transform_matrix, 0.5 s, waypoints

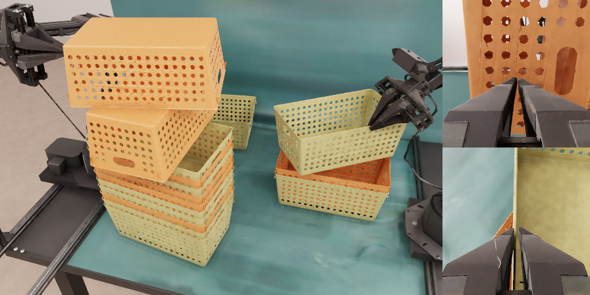R 46 -245 279, -40 68 -61, 83 56 8, 2. L -185 357 496, 6 -99 -10, -3 10 -99, 0. Camera -789 -166 807, 75 26 -60, 30 -95 -4
right matrix: -0.392 0.826 -0.405 0.046 0.473 0.558 0.682 -0.245 0.789 0.076 -0.609 0.279; gripper: 0.002
left matrix: -0.998 -0.031 0.057 -0.185 -0.059 0.099 -0.993 0.357 0.025 -0.995 -0.101 0.496; gripper: 0.000

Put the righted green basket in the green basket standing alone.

right matrix: -0.409 0.824 -0.392 0.047 0.465 0.558 0.688 -0.244 0.785 0.099 -0.611 0.286; gripper: 0.000
left matrix: -0.998 -0.031 0.057 -0.185 -0.060 0.099 -0.993 0.357 0.025 -0.995 -0.101 0.496
